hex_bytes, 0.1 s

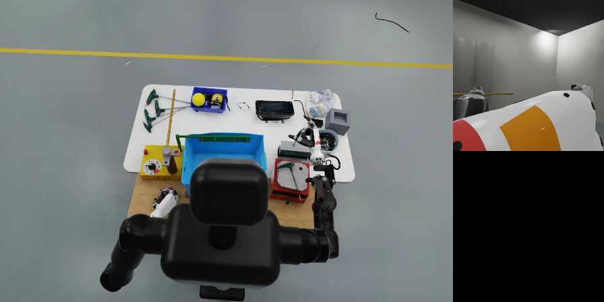R 308 941 667, -75 -45 49, 58 -7 81, 96, tips -41 96 189, -33 208 193, -47 126 145, -65 132 133, -87 137 128. L -274 1267 481, -23 67 71, 92 -8 38, 88, tips 33 80 193, 34 196 203, 41 119 149, 61 124 139, 84 127 136. Camera 1284, 1 87 50, 100 -2 0

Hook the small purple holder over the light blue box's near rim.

8008008008008008000008008008008008008008008008008008008008008008008008008008088057FE76380682A80C80A7D5810800800800800800800800800800
